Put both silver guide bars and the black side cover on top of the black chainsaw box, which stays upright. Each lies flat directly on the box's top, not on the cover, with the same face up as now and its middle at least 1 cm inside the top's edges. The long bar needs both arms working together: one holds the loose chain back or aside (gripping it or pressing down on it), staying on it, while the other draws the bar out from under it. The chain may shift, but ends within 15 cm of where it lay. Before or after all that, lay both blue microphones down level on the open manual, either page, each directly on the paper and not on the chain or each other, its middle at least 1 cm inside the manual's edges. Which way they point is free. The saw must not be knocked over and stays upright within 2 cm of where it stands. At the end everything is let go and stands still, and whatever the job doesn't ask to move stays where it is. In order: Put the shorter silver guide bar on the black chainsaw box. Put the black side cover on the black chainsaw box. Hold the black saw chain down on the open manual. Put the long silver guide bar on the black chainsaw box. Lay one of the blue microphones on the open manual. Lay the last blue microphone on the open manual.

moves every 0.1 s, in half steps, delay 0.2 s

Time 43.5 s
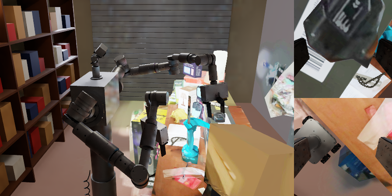C520 R514669523516598512562499422078e495648442 L595637563513597481410503457079e541579655 E512542

L500474500
L500476500
L500476500
L498476500
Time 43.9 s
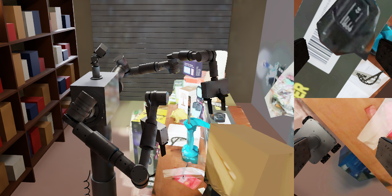C520 R514669523516598512562499422078e495648442 L596632563513597481410504456079e540576654 E512542

L498484500
L500494498
hold
hold
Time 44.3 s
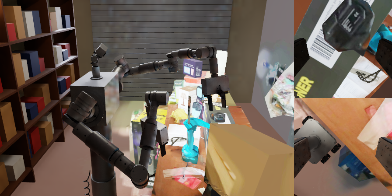C520 R514669523516598512562499422078e495648442 L596628563513597481410504456079e540574653 E512542

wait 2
R512506527504496498500e501508512
R538522596515486493500e510524549
R560542666521476488500e514542590
R564554700521472484500e515546614
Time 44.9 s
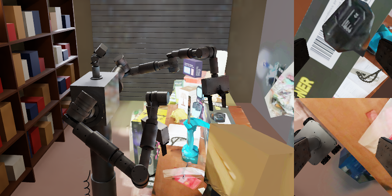C520 R517670528517597515564501423078e495649445 L596628563513597481410504456079e540574653 E512542

R551552685516472481500e507538607
R528536625509480487500e502524572
R508514551502492494500e502508530
R501502508
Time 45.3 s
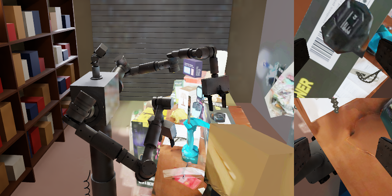C520 R528680564523592532578502437078e497657463 L596628563513597481410504456079e540574653 E512542

hold
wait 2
R518504526506494497500e497504508
R554512569515484487500e492512521
R560514573513482485500e492512525
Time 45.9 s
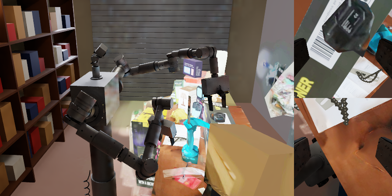C520 R530681569524591534580501440078e497658467 L596628563513597481410504456079e540574653 E512542

R527508536506492495500e497506516
R503502508
hold
hold
